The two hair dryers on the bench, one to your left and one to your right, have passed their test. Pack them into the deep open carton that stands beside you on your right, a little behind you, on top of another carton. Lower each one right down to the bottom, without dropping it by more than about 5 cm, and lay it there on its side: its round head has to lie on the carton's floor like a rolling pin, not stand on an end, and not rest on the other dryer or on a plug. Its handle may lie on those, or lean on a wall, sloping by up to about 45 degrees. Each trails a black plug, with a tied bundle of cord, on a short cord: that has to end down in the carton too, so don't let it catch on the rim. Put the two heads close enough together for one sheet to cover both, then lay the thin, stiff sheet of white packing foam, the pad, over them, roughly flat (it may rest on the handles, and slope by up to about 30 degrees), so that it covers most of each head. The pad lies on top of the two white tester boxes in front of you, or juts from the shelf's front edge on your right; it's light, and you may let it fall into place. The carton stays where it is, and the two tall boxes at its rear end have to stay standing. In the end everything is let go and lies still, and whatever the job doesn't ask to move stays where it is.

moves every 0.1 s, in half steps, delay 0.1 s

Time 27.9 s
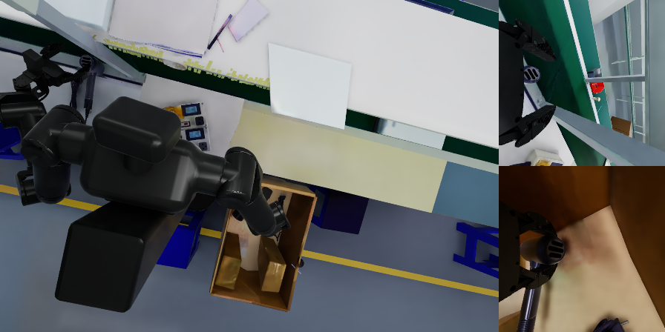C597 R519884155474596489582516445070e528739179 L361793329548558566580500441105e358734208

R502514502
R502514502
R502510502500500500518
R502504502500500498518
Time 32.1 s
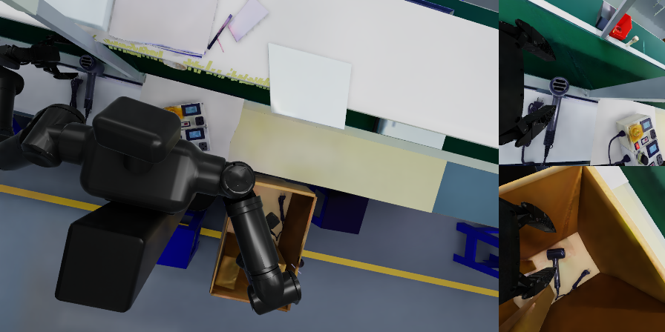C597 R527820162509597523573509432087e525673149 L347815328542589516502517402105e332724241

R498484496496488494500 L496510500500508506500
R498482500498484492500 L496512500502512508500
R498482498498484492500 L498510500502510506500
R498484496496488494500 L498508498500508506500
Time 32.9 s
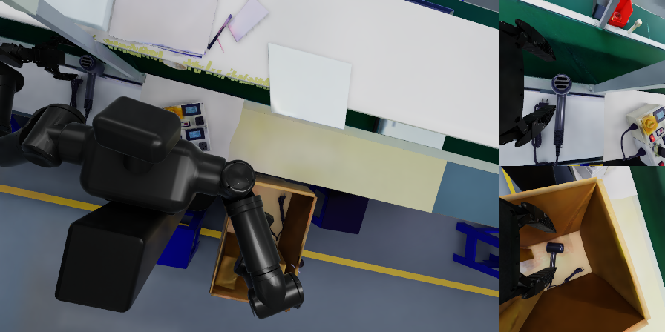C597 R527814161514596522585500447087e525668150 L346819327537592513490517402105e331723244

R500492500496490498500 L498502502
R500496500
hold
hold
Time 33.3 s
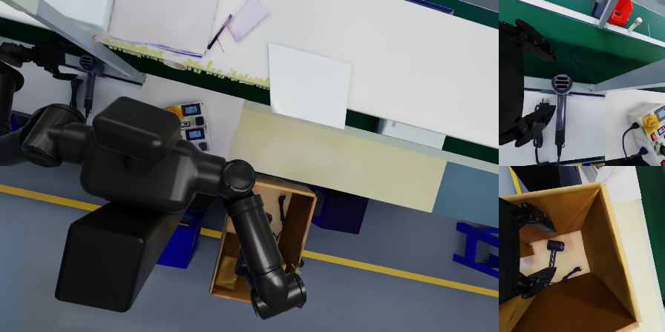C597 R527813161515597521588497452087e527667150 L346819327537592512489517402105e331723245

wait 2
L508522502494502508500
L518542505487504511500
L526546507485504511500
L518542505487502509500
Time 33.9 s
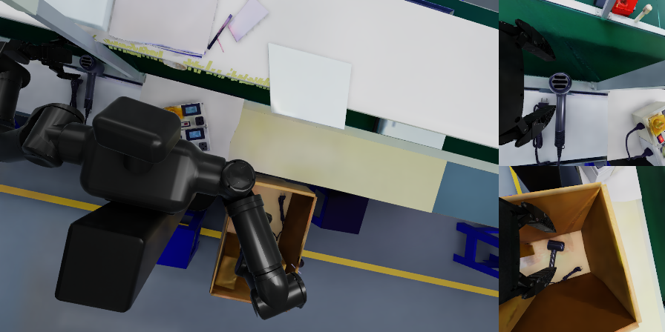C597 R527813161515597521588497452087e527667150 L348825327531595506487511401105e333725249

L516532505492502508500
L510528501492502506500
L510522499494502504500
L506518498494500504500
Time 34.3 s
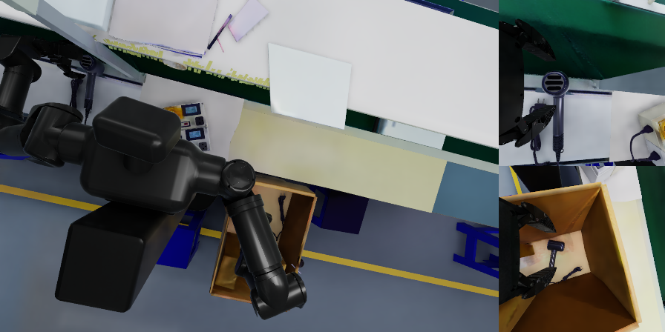C597 R527813161515597521588497452087e527667150 L350831328526597499484504401105e335728254

L506516498496500504500
L506514500496500502500
L506508498
L504508498
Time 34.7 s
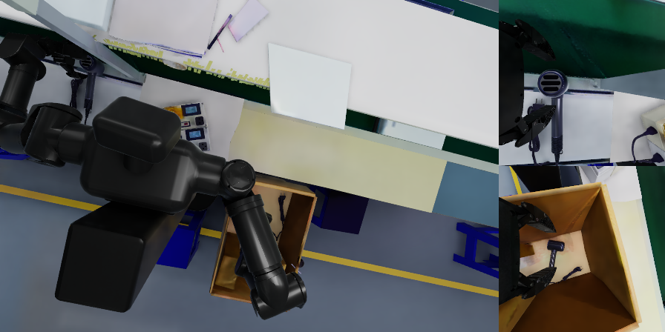C597 R527813161515597521588497452087e527667150 L350834328524597496484500401105e337730257

L504512498
L506514498
L506508498
L504504498500500500460
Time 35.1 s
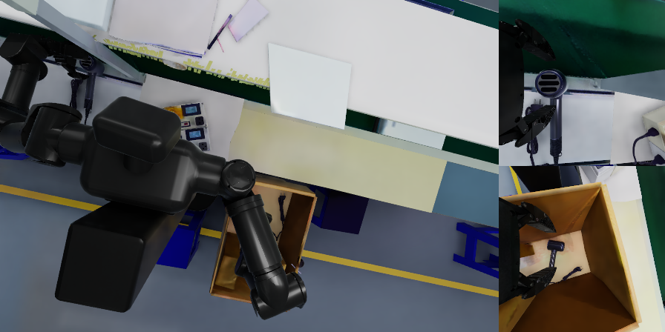C597 R527813161515597521588497452087e527667150 L351836328524597496484500401105e338731257

L502502500500500500460
L502502500500500500460
L502500500500500500460
L502500498500500500460
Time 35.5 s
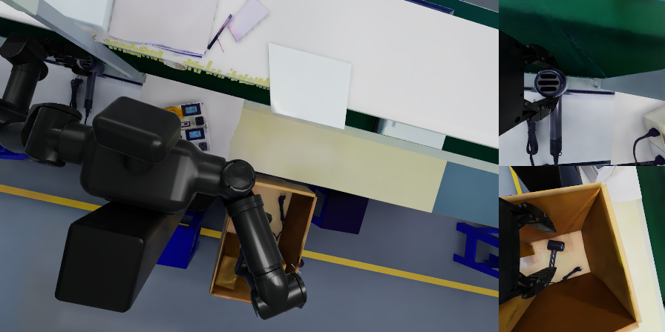C597 R527813161515597521588497452087e527667150 L351836328523597496484500401069e338731257

L502500498500500500460
L502500498500500500460
hold
hold
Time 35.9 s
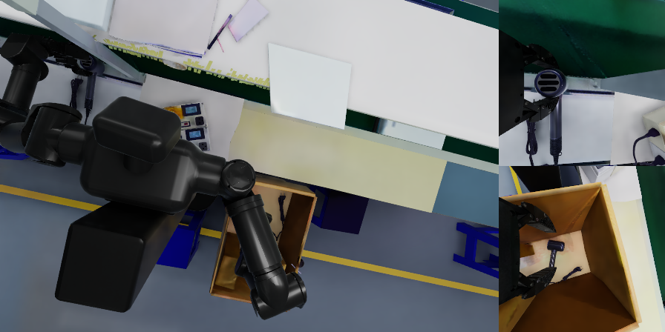C597 R527813161515597521588497452087e527667150 L351836328523597496484500401069e338731257

hold
hold
R499486518508498500479 L500484502505502484490
R498472538516498501479 L502466504512502469490
R500466544518498501483 L490454505514498467490
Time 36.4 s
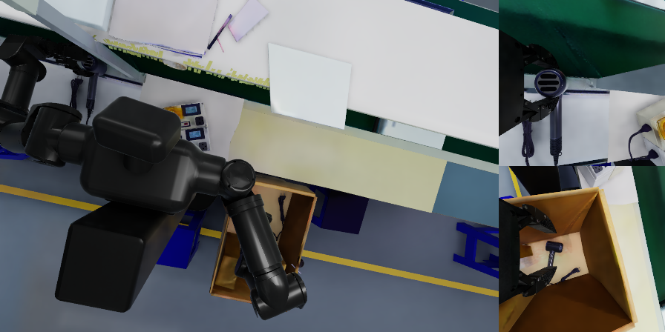C597 R527811164514596525588499453078e527666151 L353834327532595498482504402069e338730257

R500466544516498503494 L494450502514498467490
R498466544516498503500 L498446498514494467490
R496468546518496503500 L498442498514490467490
R494468546518496503500 L498442498512486467490
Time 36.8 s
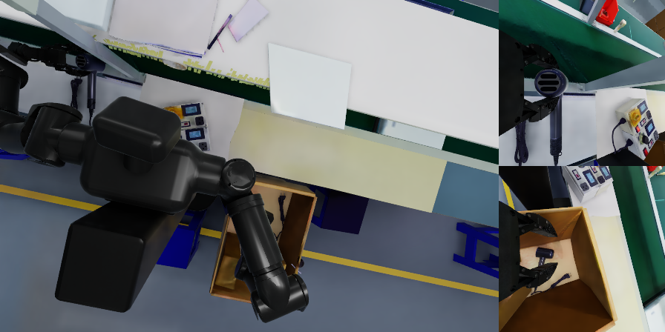C597 R526804174512592537589507455066e527662151 L354824327555583508487518402069e336728257

R496468546516498503500 L498442498508484466490
R491472548516498503500 L496446500502480468490
R489474550518496503500 L494448504498476470490
R487474549518496503500 L496454500491478472490
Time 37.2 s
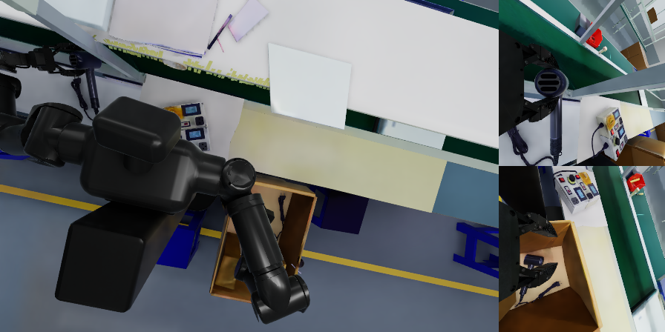C597 R524798183508587548590514459066e527660152 L354812327572567519505522403069e336729254

R485476547516498503500 L498458494485480471490
R481478549516498503500e484500495 L498460492481480473490
R479478549518498503500e482504493 L499464488479482475490
R481480551518498503500 L499468482477486477490
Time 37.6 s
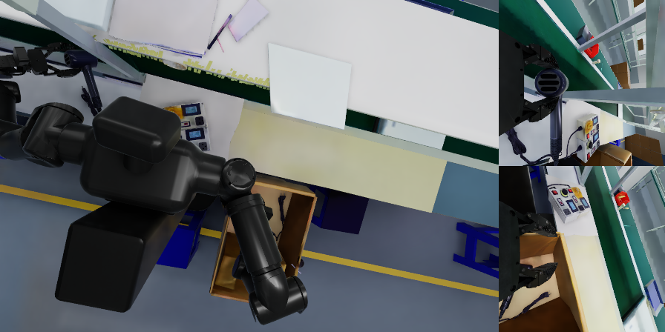C597 R521793193505581558591521463066e525661151 L354804325581554524524507403069e335729249

R479484551518498505500 L499470482475486477490
R477484553518498505500 L499474478473488479490
R477486553518498505500 L499476476471490480490
R477486553518498505500 L505480474469490482490
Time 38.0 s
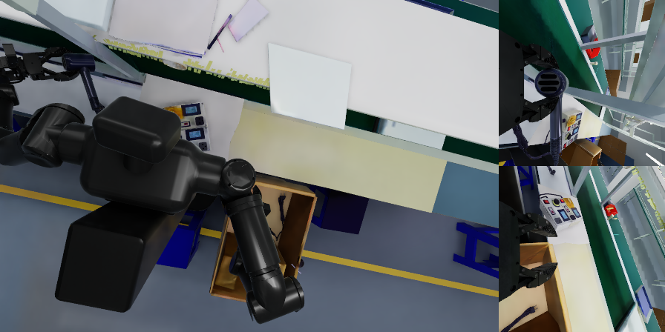C597 R517789203502573568590528468066e524663150 L354799320587544523533482407069e333726244

R477486553518498503500 L509482472467492484490
R475488553518498505500 L518488467467494484490
R475490555518498505500 L522490465467494484490
R477490555518498505500 L532492462467496484490
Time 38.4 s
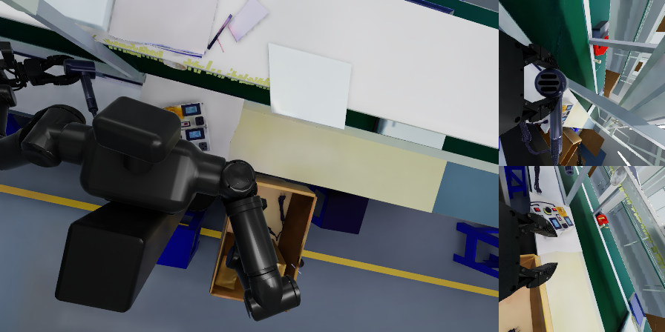C597 R512787214498565576590534473066e523668149 L356797313590539518536456418069e330721241

R477490555518498505500 L540494464467498484490
R477492555518498505500 L550496463469498484490
R477492555520498507500 L558498461469498482490
R481494547518498505500 L564498463473498483490
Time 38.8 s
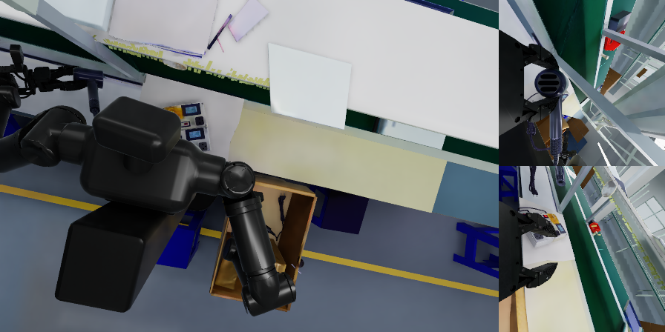C597 R507785225494554584589541480066e521675148 L365796305594532513532434432069e329718238

R484498539514498503500 L568498468477496483490
R484496535512498505500 L564496469479496483490
R486496535510498505500 L565498473483498485490
R486498535510498505500 L569498480485496487490
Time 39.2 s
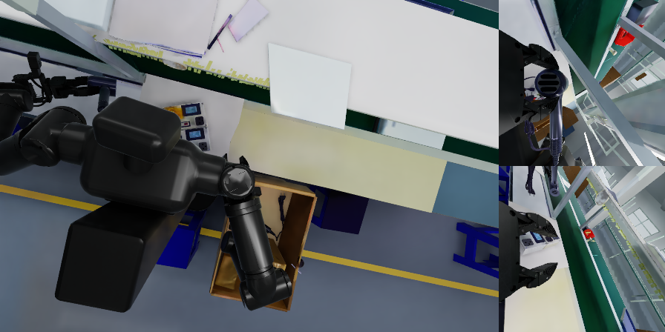C597 R503784233491546588588545485066e520681147 L377797299596524511526420446069e330719235

R484496537512498505500 L571496480485496485490
R484496535512498505500e484532499 L573496482485496487490
R484498533512498503500 L575498486487494489490
R488498535512498503500 L575494488489494489490
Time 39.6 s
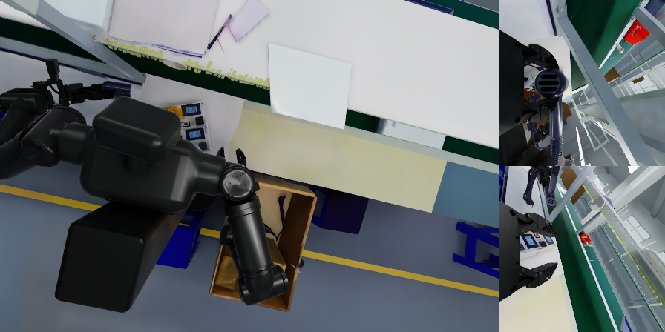C597 R500783240488539591587549491066e519687147 L391798294598518512522412457069e332721231

R486496535512498505500 L573496490488494491490
R486496535512498505500 L575494492490494493490
R484498535510498505500 L575494492490494495490
R484498535510498505500 L577492490490494495490e513510485
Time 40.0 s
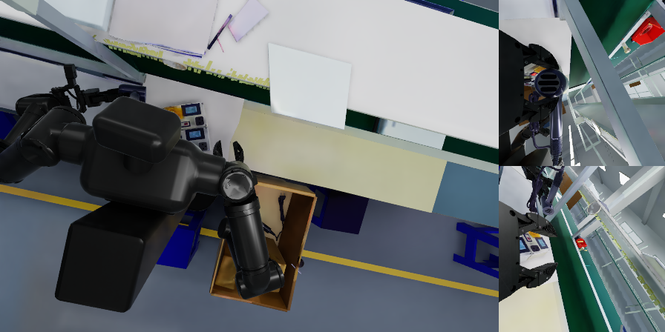C597 R497782247485531594586551496066e518694148 L406799292597517516521408466069e335724227

R484496535512498505500 L577492490490494497490
R486496535512500505500 L575494488490496497490
R486496535512500505500 L575492488492496500490
R484496535512498505500 L577490492492494502490
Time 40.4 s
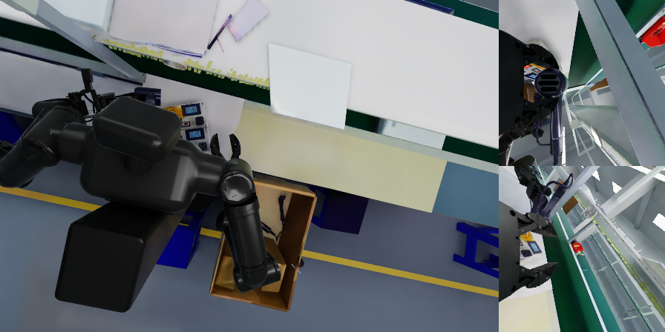C597 R494782254483523596584554502066e516700149 L420800290596520519524407474069e339726224

R486496535510498505500 L577484492492494500490
R488496531510498503500 L575486488492494502490
R489496527508498502500 L577486488492494504490
R489496525508500504500 L577484488492496506490
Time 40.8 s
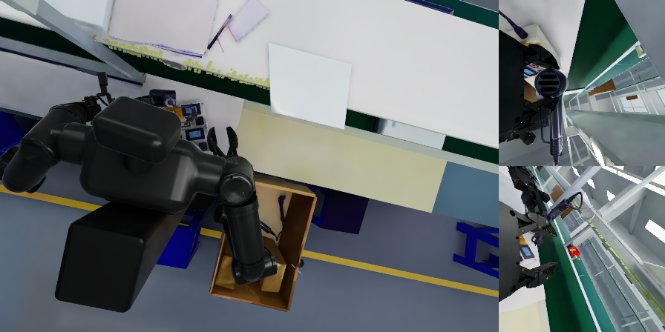C597 R491781260481516597583556507066e515707151 L434801288594526522530407481069e344729219

R489496523508500504500 L577482490494494508490
R491498524508498502500 L578478494493494510490e544518468
R491496524508498502500 L579476490493494510490
R493498518 L572474498495494510490
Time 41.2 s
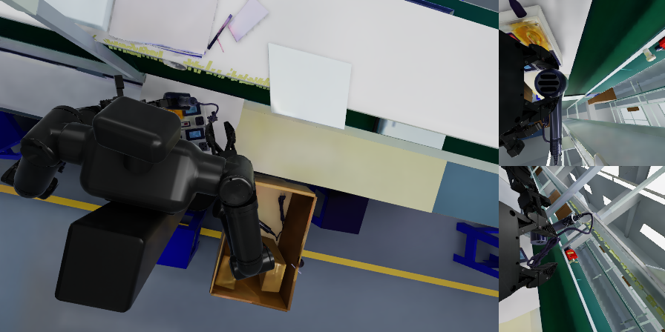C597 R489780265480511597582557511066e514711153 L448800286589537525541409489069e351732213

R495500510 L564476499495494510490
R498500504 L554476501498496508490
R498500504e510508505 L544478500498498506490
R498498504502500502500e512508507 L538480502498498504490
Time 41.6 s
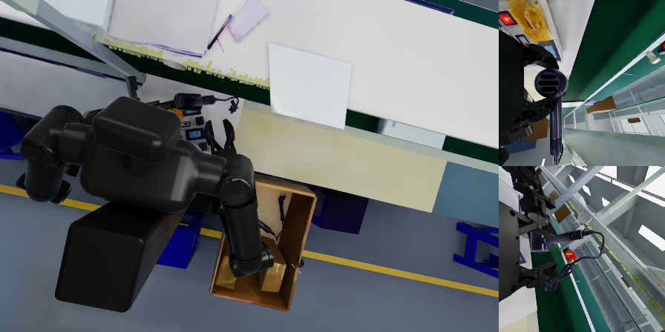C597 R488780267480509597581557511066e513713153 L459799285584548526551414494069e358735209

R498498504 L530482502500498502490
L526484501500498502490e498504508
R500500502 L522488501e493504512
R498500502 L522486499500502500490
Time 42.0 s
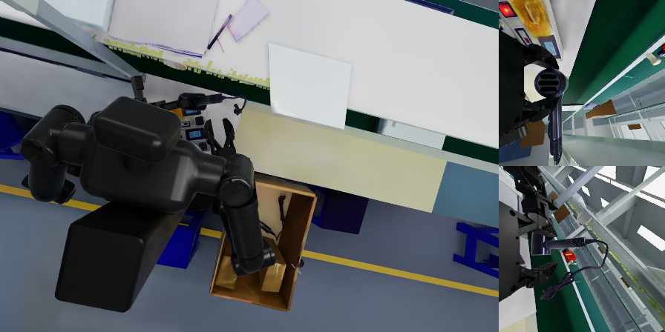C597 R488779267480508598581558512066e515714154 L463798285581552528555417497069e361737209

R498500504 L520486501500500502490
R498500504502500500500 L522484503500498502490
L524486501500500502490e499508512
L520486503e491506516
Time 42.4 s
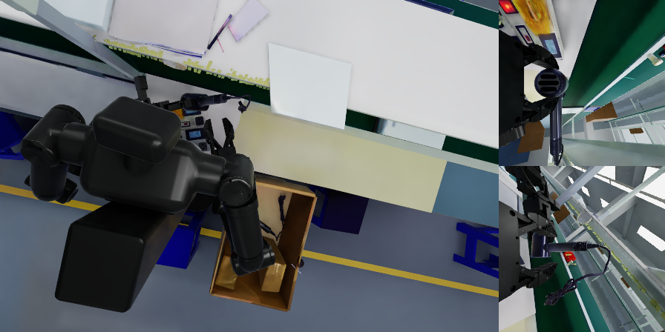C597 R487779268479508598581558512066e514714154 L465798285578556527559419498069e362738209

L512486503
L508488502
L508488502
L508488502
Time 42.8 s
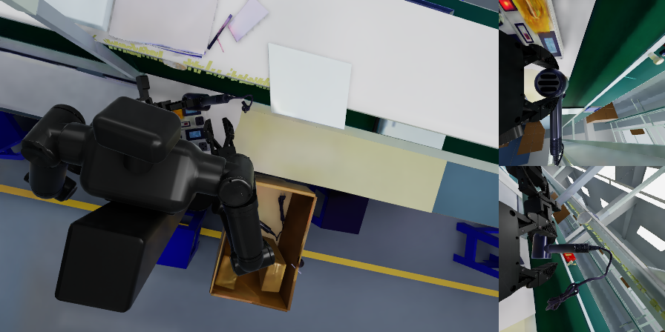C597 R487779268479508598581558512066e514714154 L466798285578556527559419497069e361738211

L508488502
L504492500
L502496500
hold
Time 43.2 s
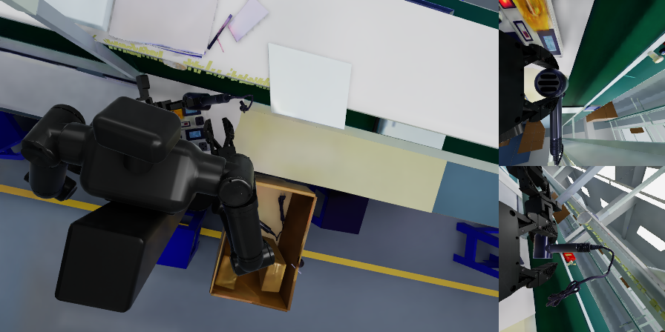C597 R487779268479508598581558512066e514715154 L467797285579555527558419497069e361738211

hold
hold
hold
hold
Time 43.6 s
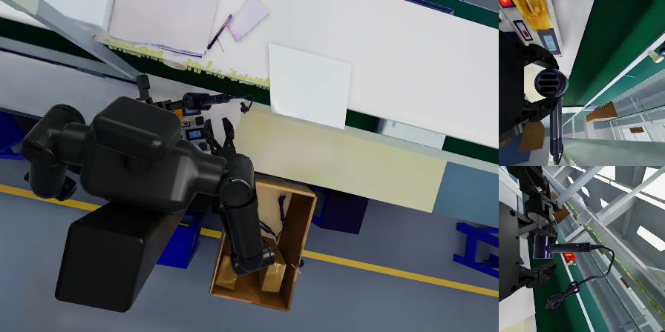C597 R487779268479508598581558512066e514715154 L467797285579555527558419497069e361738211

hold
hold
hold
hold
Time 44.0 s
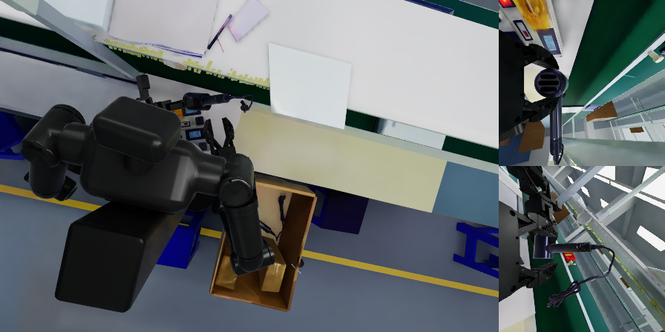C597 R487779268479508598581558512066e514715154 L467797285579555527558419497069e361738211

hold
hold
hold
hold
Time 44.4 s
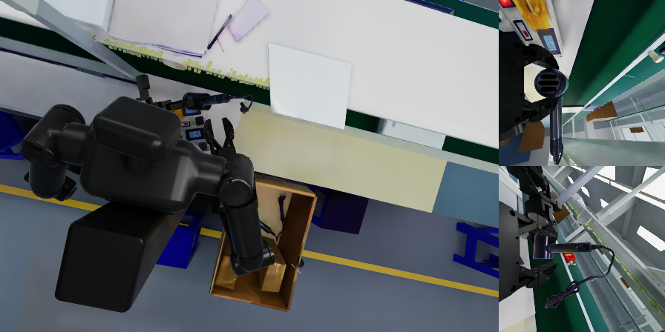C597 R487779268479508598581558513066e514715154 L467797285579555527558419497069e361738211

hold
hold
hold
hold
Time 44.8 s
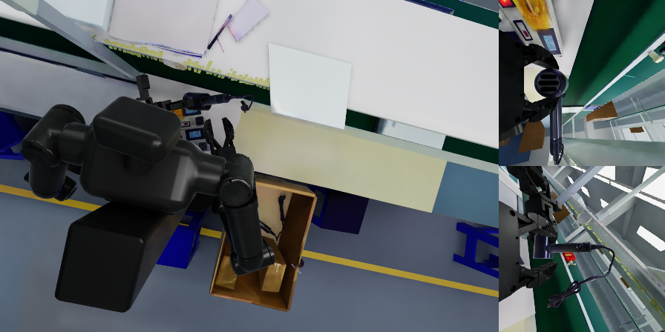C597 R487779268479508598581558513066e514715154 L467797285579555527558419497069e361738211

hold
hold
hold
hold
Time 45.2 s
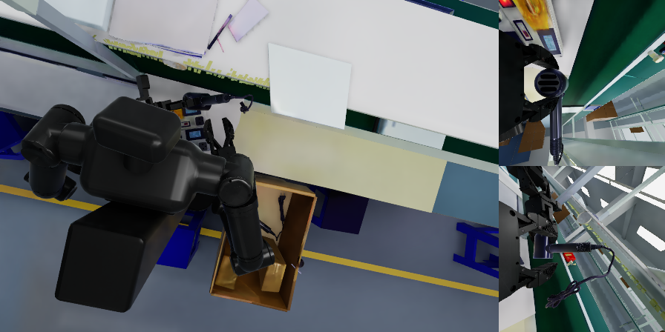C597 R487779268479508598581558513066e514715154 L467797285579555527558419497069e361738211

hold
hold
hold
hold
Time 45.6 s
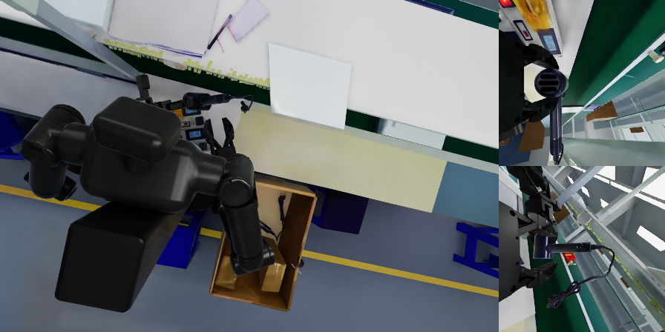C597 R487779268479508598581558513066e514715154 L467797285579555527558419497069e361738211

hold
hold
hold
hold
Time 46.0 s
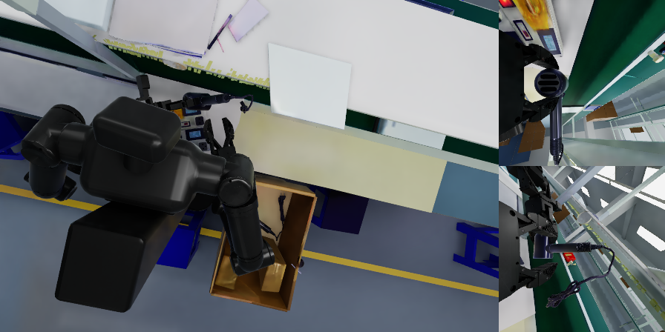C597 R487779268479508598581558513066e514715154 L467797285579555527558419497069e361738211

hold
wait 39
R493500528
R485502553502502500500
R490496542
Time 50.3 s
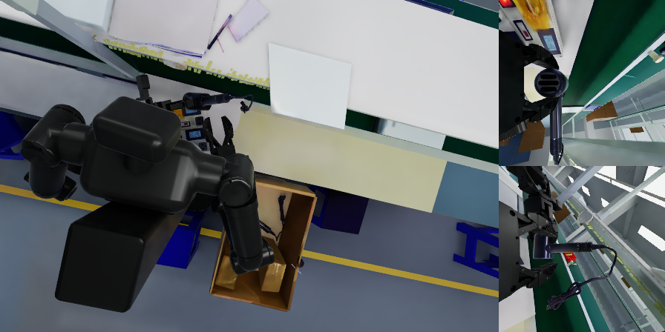C597 R486780271479508598581558512066e514716155 L467797285579555527558419497069e361738211

R492498536
R490502540
R492496542504500500500e507530520
R495496526e511522515
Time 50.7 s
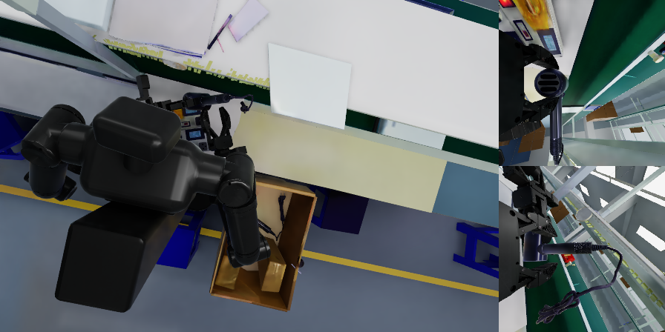C597 R484780279480507598581558512066e512721158 L467797285579555527558419497069e361738211

R495500520
R497502520
R497502520
R497500518502502500500
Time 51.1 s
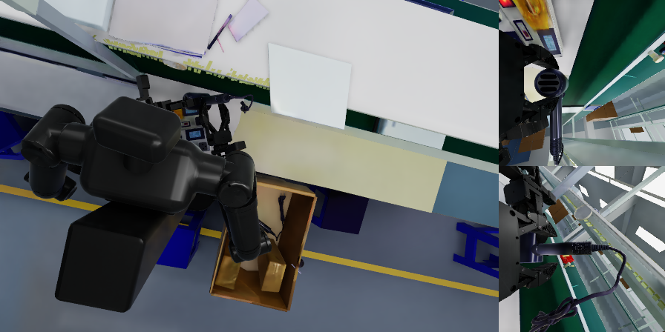C597 R483780284480506598581557513066e513725160 L467797285579555527558419497069e361738211

R497500514
R497502512e515512511
R497502514e519512511
R497500514
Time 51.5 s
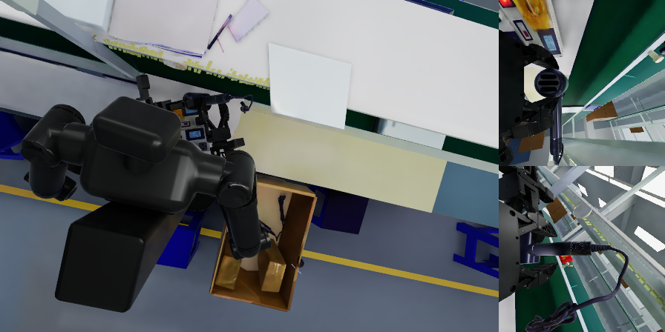C597 R483780287481505598581557513066e513727162 L467797285579555527558419497069e361738211

R500502506500500500460
R500500502500500500460
R500500500498500500460
R500500500498500500461
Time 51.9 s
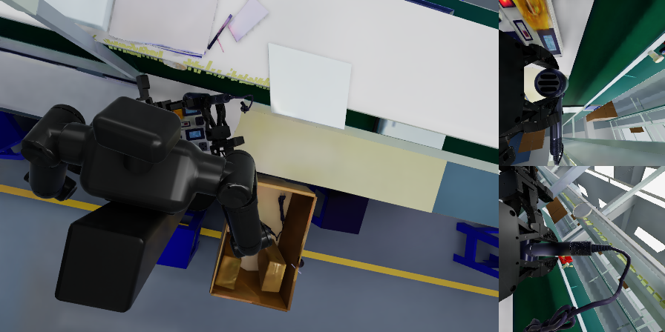C597 R482780288481505598581557513036e514728163 L467797285579555527558419497069e361738211

R502500500500500500467
R502500500500500500467
R502500500500500500467
hold
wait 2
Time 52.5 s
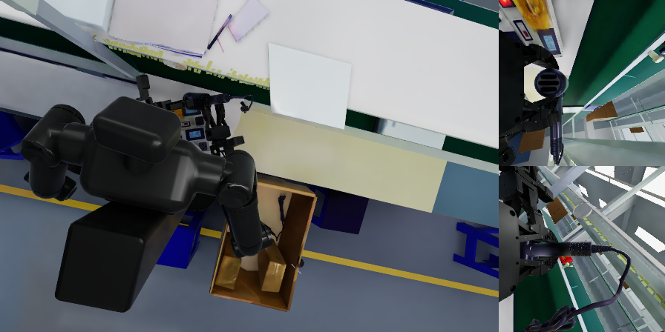C597 R482780288481505598581557513034e514728163 L467797285579555527558419497069e361738211

hold
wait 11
L500500500500500500522
L500500500500500500522
L500500500500500500519
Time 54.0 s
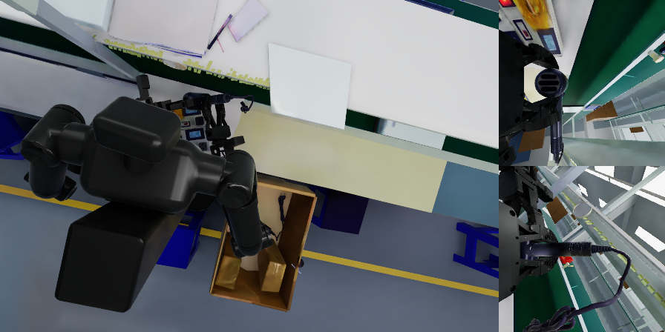C597 R483780288481506598581557513034e515728163 L467796285579555527557418497076e361738211

R494498500 L498506500500500502508
R494498500 L498506500
R494498500 L498504500
R498496500
